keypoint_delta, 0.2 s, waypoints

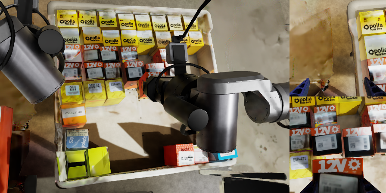R 238 638 216, -6 87 50, 99 0 11, 49. L -67 657 301, -4 83 56, 100 -1 7, 70. Camera 845, 30 92 25, 95 -31 0

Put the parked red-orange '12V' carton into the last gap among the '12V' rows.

R503503547505502497494501498 L500500500495500500504500500
